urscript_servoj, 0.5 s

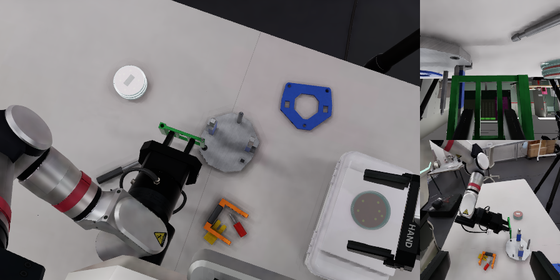R joints -11 -50 -16 -116 58 -88 29, 242 -175 396, -7 94 -33, 99 2 -14, 88. L joints -54 36 -108 -101 -28 87 144, 288 125 94, 82 -2 -57, 2 100 0, 31. Camera 165 19 1067, 15 5 -99, 33 -94 0
servoj([-0.1893, -0.8730, -0.2853, -2.0175, 1.0091, -1.5316, 0.5028]) # right
rq_move(0) # right
servoj([-0.9385, 0.6366, -1.8801, -1.7696, -0.4973, 1.5201, 2.5099]) # left
rq_move(164) # left

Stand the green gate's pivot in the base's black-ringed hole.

servoj([-0.9382, 0.6251, -1.8812, -1.7541, -0.4998, 1.5157, 2.5034]) # left
rq_move(255) # left
